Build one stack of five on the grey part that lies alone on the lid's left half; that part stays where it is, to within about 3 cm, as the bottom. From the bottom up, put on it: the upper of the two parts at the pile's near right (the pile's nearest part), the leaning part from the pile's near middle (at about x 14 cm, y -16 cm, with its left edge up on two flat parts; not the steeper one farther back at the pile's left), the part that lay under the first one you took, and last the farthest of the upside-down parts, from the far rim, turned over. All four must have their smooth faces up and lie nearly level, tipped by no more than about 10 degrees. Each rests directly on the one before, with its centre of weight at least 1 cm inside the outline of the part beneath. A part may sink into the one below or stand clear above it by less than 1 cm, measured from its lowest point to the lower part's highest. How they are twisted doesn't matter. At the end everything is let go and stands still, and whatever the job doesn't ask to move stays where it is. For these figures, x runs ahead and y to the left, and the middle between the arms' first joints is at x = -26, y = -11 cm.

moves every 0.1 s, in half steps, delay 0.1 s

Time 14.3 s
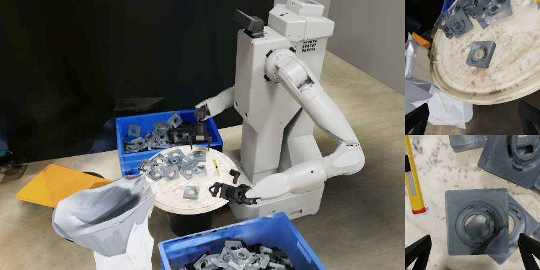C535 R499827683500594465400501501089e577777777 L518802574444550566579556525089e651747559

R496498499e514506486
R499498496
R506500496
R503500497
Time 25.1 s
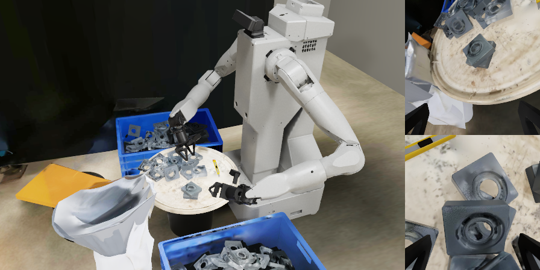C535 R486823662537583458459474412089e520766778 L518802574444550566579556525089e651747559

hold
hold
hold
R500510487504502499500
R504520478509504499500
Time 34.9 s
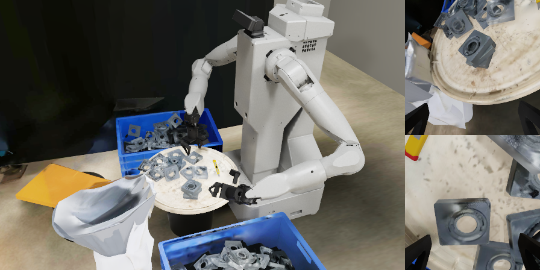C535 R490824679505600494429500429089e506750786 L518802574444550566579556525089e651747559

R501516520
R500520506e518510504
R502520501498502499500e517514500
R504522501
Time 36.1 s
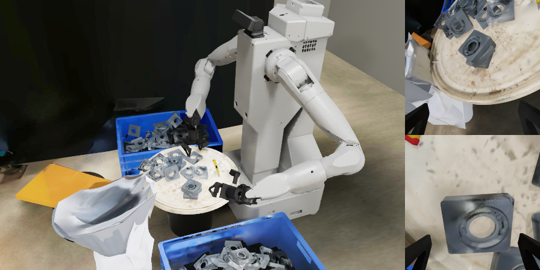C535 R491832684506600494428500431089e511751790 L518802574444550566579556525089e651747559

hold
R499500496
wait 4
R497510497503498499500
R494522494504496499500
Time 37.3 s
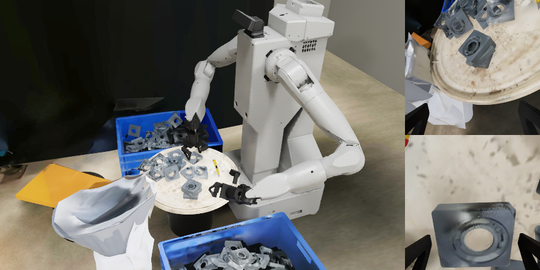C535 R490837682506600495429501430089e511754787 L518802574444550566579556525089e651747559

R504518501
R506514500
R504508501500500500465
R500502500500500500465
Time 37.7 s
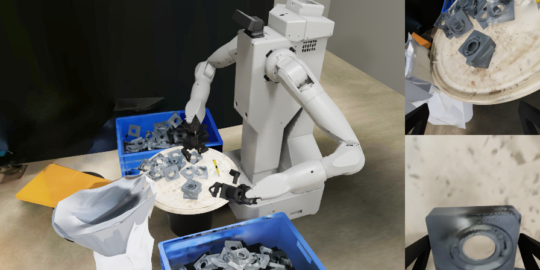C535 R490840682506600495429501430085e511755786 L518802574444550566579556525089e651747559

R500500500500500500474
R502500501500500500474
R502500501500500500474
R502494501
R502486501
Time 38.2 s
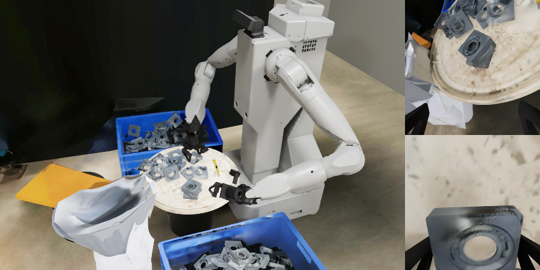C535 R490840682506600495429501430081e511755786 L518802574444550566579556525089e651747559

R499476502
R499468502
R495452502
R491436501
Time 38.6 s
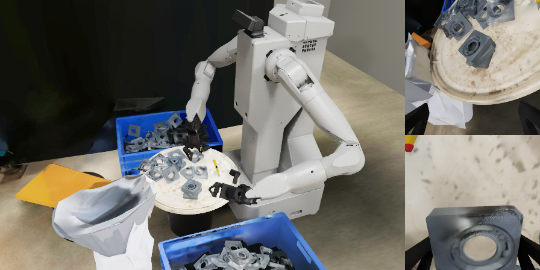C535 R492837682507600495430502429081e511754787 L518802574444550566579556525089e651747559

R490410499
R491394501
R491428501
R491472501e500494506
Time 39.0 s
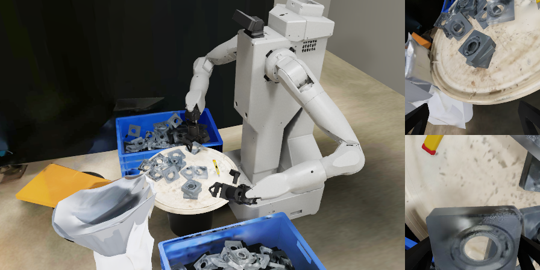C535 R491819682507600495430501429081e508749790 L518802574444550566579556525089e651747559

R496500505e506504502
R509506503
R506502500
hold
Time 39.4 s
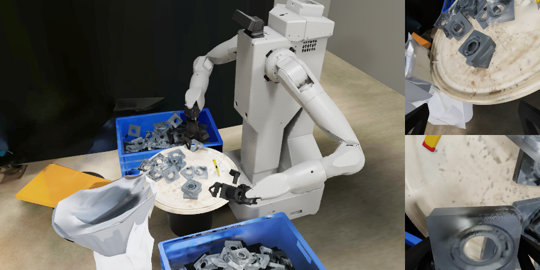C535 R491818682506600495429501429081e508748790 L518802574444550566579556525089e651747559

hold
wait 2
R497498471
R497498442498498499490
R494494415
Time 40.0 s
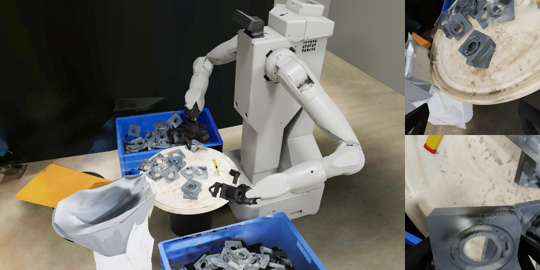C535 R491818680507600496429502429081e507749788 L518802574444550566579556525089e651747559

R496492441
R498492446498498499490
R496496441500498500490
R491496425
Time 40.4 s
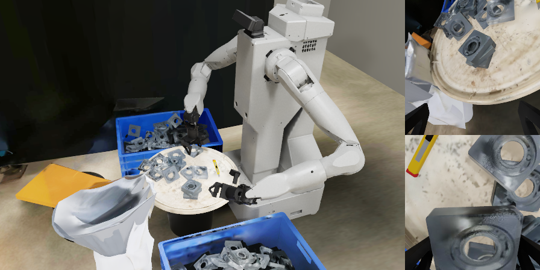C535 R491818669508600495430502428081e504754778 L518802574444550566579556525089e651747559

R496490435
R498490440497496501490
R494496439
R493498425
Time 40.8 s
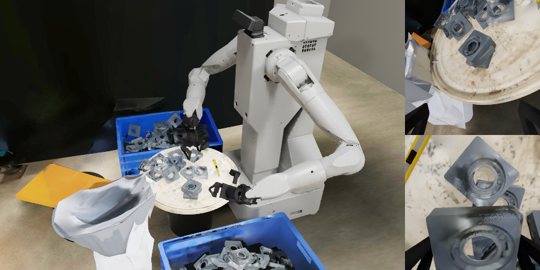C535 R490817657508600495432502427081e500758767 L518802574444550566579556525089e651747559

R497492437497498501490
R498490440
R497496437500496500490
R493496425
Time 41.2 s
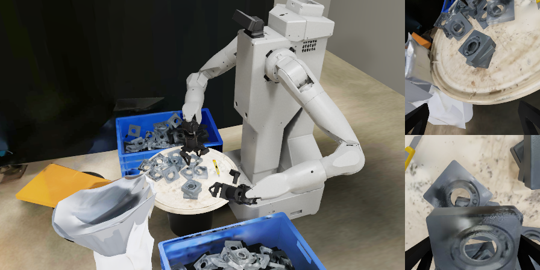C535 R490816646508600494433501426081e498760756 L518802574444550566579556525089e651747559

R498490440
R499490442497496501490
R496496439e480492442
R493498436e480490438
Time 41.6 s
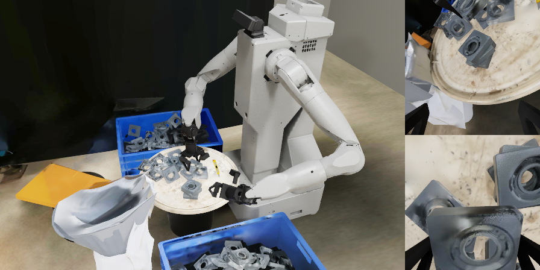C535 R490816633508600495434501425081e496761743 L518802574444550566579556525089e651747559

R494490421496498501490
R493492419496496501490
R497500444
R500506451
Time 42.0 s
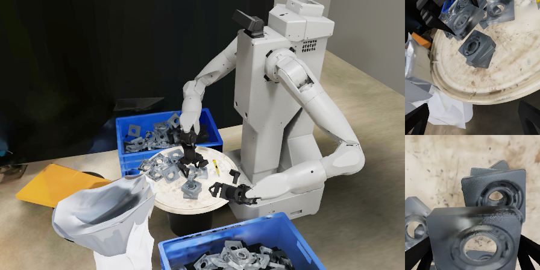C535 R488816620508600494434500424081e494761731 L518802574444550566579556525089e651747559

R501516449
R496532464e503500463
R502536477e504502478
R503530492
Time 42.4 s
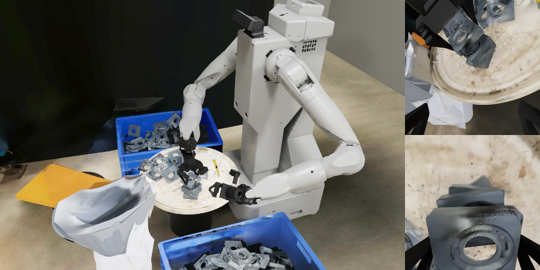C535 R489820611507600493435500424081e494761723 L518802574444550566579556525089e651747559

R497528501
R497520501
R502516501
R502508501500500500514
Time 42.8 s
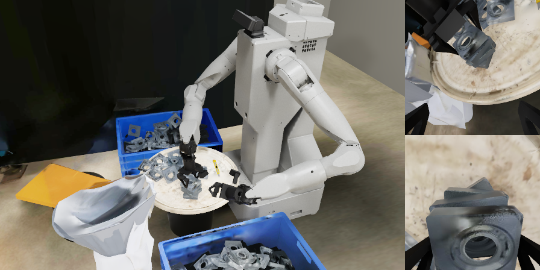C535 R488825612507600494435500424081e495762722 L518802574444550566579556525089e651747559

R503502499500498500510
R503500499500498500509
hold
hold
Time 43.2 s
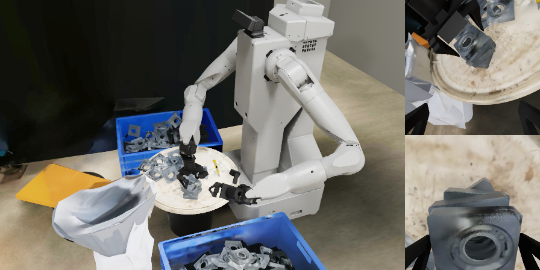C535 R488826612507600494435500424089e495762722 L518802574444550566579556525089e651747559

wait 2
R500484500
R497468501
R496446501
R491430501
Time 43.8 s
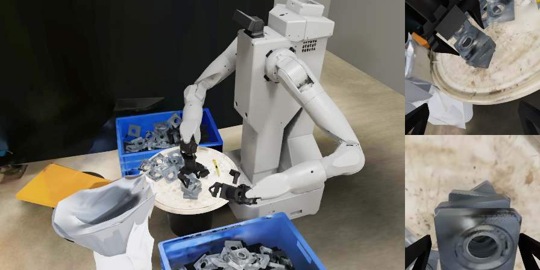C535 R490822611508600495436501423089e495761722 L518802574444550566579556525089e651747559

R487450502
R489480502
R495500502
R502506505
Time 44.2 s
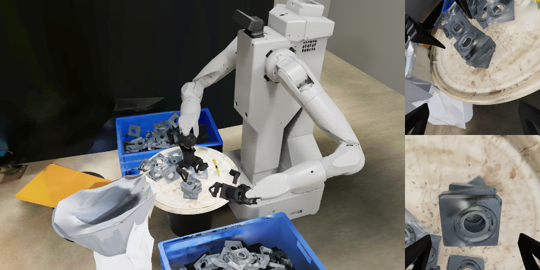C535 R488813611507600493437499423089e491758722 L518802574444550566579556525089e651747559

R501504504
R499502504
hold
hold
hold
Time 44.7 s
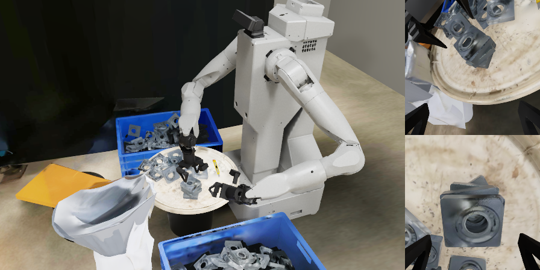C535 R488814611507600494436500423089e491758723 L518802574444550566579556525089e651747559

hold
R474500514500496500460
R447500530500492500460
R434500536499492502468
R425496539501492504489
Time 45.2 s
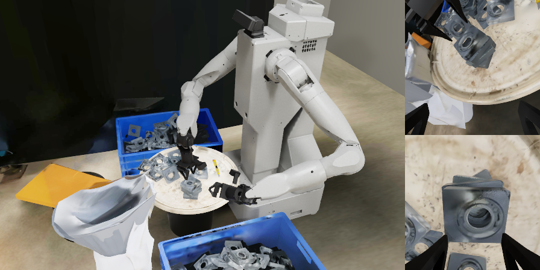C535 R484815615509599494439501421049e490758725 L518802574444550566579556525089e651747559

R428494536501490503500e467466527
R433496533501490503500e468464525
R427492533501490504500
R425492537499490504500
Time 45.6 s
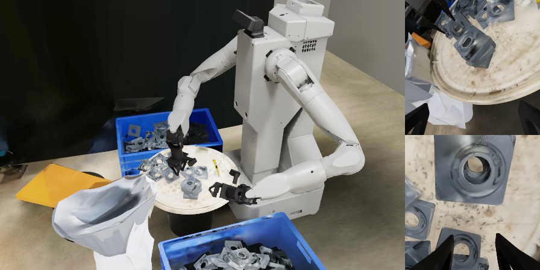C535 R471815622508600496445501417042e486753730 L518802574444550566579556525089e651747559

R430496536499492502500
R430496536501492503500
R430494536501490503500
R433492533499490502500
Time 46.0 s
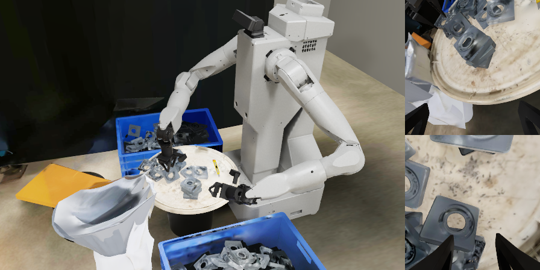C535 R459815629508600496451501413042e483749735 L518802574444550566579556525089e651747559

R428492534499490504500
R428494536501490504500e478468515
R432494535501490503500e478470513
R428492536501490503500
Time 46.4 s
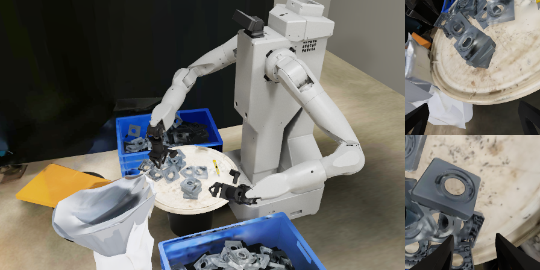C535 R448815635507600496457500410042e480745738 L518802574444550566579556525089e651747559

R427494533499490502500
R433498533499492502500
R440504532499492502500
R446510525499492502500
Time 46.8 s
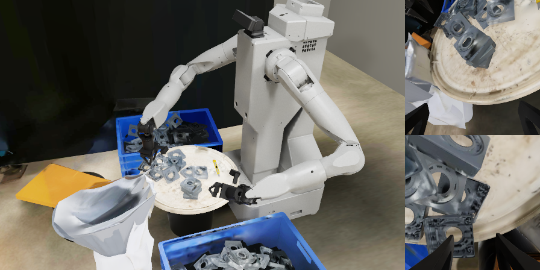C535 R435815642507600498463500407042e477742739 L518802574444550566579556525089e651747559

R454510522501494503500
R467506516501494503500
R481512506
R489518500
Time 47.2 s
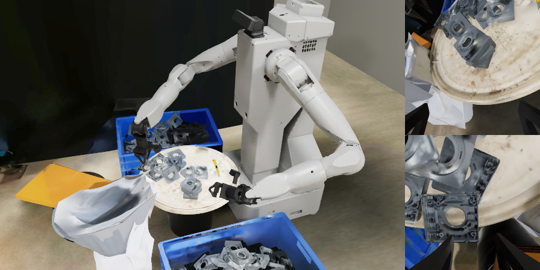C535 R425818648506600498467500406042e477740739 L518802574444550566579556525089e651747559

R496520499
R497516497
R499514497500496500500
R499516497
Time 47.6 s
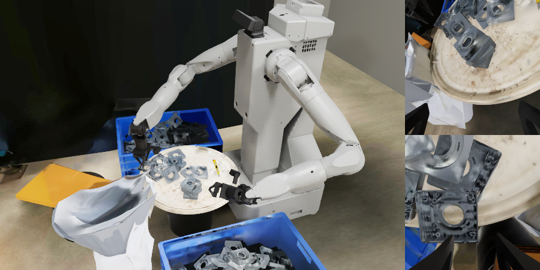C535 R424821648506600498468500405042e477741738 L518802574444550566579556525089e651747559

R499516497
R499516497
R501508498
R501502496
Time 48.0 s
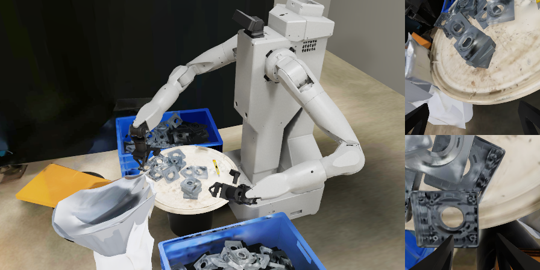C535 R423824648506600498468500405042e477741737 L518802574444550566579556525089e651747559

R501500496
hold
hold
hold
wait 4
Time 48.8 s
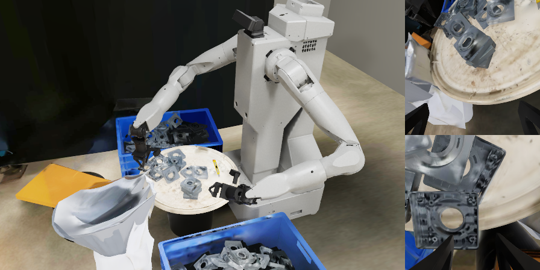C535 R423824648506600498469500405042e477742737 L518802574444550566579556525089e651747559

hold
R500510500500504500500
R501522503499508497500
R506532502499508497500
R507536505499506497500
R506530502
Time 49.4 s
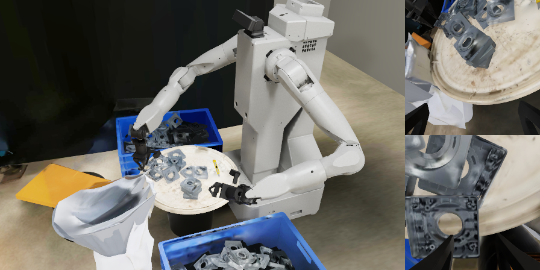C535 R424827648506600497467499406042e478743736 L518802574444550566579556525089e651747559

R503526499
R501518498
R501512498
R502506501500502500465
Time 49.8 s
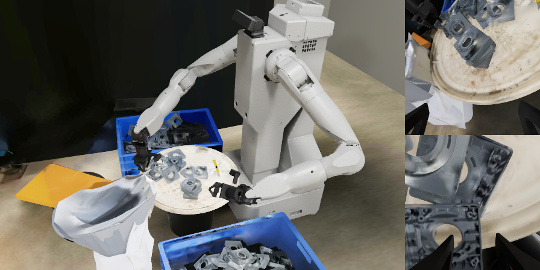C535 R424832648507600496465499407042e479745735 L518802574444550566579556525089e651747559

R499504502502502501465
R499502502502500501479
R499500502500500500488
R499500502500500500488
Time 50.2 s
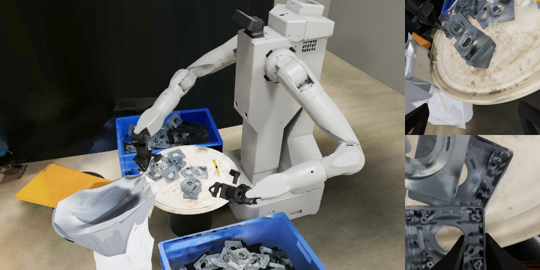C535 R424833648507600497465499406020e479745735 L518802574444550566579556525089e651747559

R499500502500500500488
R499494497
R498486495
R496476492
R494468492
R494450492
R493434495
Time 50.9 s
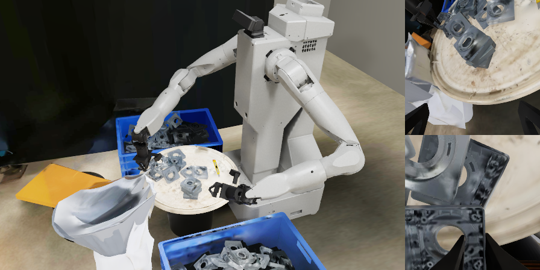C535 R425830647507600497466500406020e479744735 L518802574444550566579556525089e651747559

R491412501
R488398504
R489430502
R489470500
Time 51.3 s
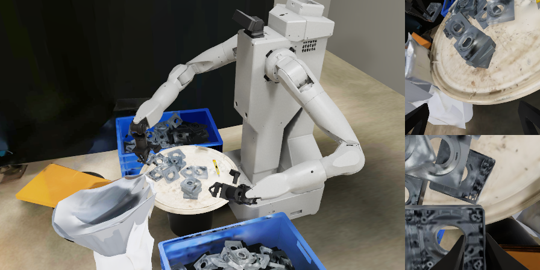C535 R425815646507600497466500406020e476740739 L518802574444550566579556525089e651747559

R497496503
R505506504
R504502501
hold
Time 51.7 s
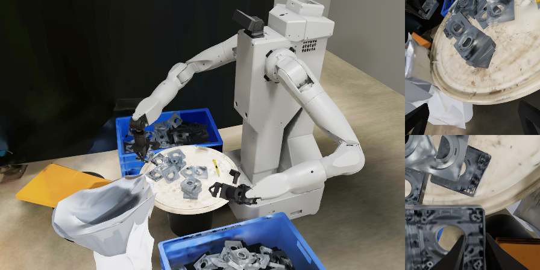C535 R424813646506600497466499406020e475738739 L518802574444550566579556525089e651747559

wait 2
R500480500490504488490 L484492520497502514500
R501460498478506477490 L469484540495502526500
R499452502473506475490 L461478556497502533500
R499456510475506476490 L462478559496502535500
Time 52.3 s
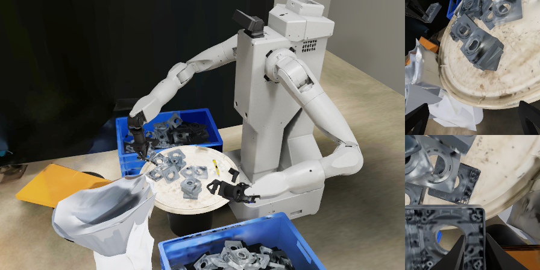C535 R426807644517598486462493408020e476739741 L514801577439545565572565522089e651751563

R513462505475506474490 L464480553496500535500
R529470497476504472490 L462478552496500535500
R537476492476504472490 L462478554497500533500e486540546
R538478488475504474490 L459476555497502533500e485534537
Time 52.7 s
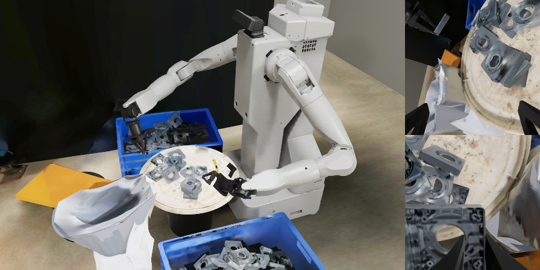C535 R426798644531590469456484411020e476738746 L508798586431534564557580519089e650761574

R541480487475504474490 L462476552495504532500
R543480488473504474490 L461474543494500534500
R542484489473506474490 L459476549496500535500e477530534
R545488488475506474490 L460480552496500535500e476518515
